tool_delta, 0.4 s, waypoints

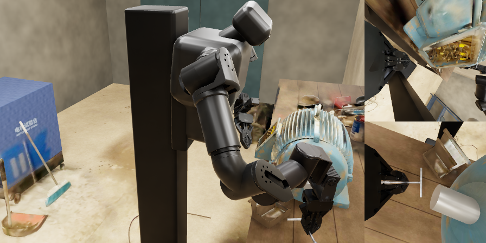R 436 805 871, 0 100 9, 100 0 3, 8. L 309 758 1379, 4 66 -75, -94 -24 -26, 0. Camera 861, 0 42 91, 100 0 0

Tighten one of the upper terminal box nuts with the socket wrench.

R503485490494505498492 L500500500500500500500
